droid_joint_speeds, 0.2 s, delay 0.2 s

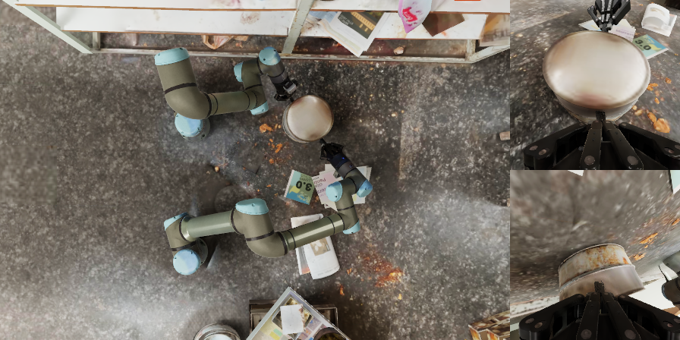R joints 107 -36 54 -82 -38 261, 602 236 105, -49 67 -55, -87 -38 31, 0. L joints 106 -84 132 -156 -123 -122, 452 427 109, 39 -45 -80, -73 -68 3, 0. Camera 243 150 1995, 3 -3 -100, 100 2 3

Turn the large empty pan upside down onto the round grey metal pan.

[-0.02, 0.01, -0.02, 0.04, -0.01, -0.03, 1.00, 0.04, -0.01, -0.01, 0.04, -0.01, 0.04, 1.00]
